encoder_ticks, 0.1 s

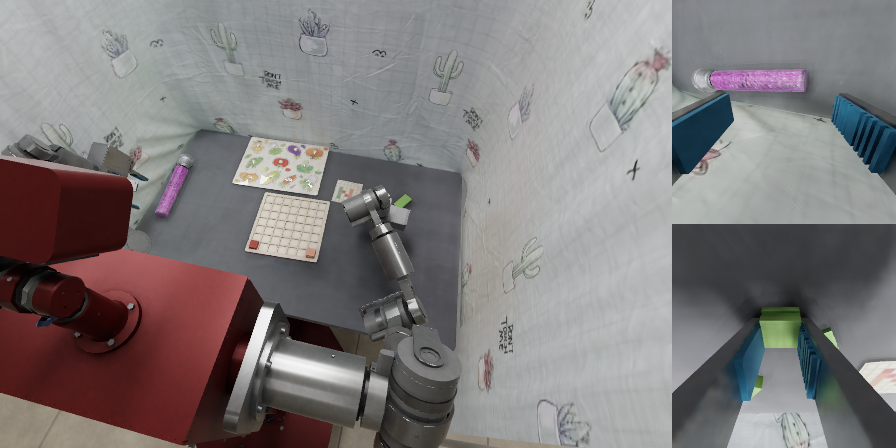R joints 138 -91 52 66 14 -91 40, 507 -282 17, 34 -3 -94, 9 100 0, 23. L joints 38 107 49 116 42 -125 -34, 374 395 150, 33 1 -94, -94 -3 -33, 74. Camera -36 -268 910, 49 11 -86, 22 -97 0
3616,1010,2641,2804,2211,1014,2498,23,2482,3271,2610,3369,2525,629,1662,74

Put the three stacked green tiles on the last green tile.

3615,1011,2641,2806,2213,1015,2492,13,2486,3273,2611,3372,2525,630,1661,74
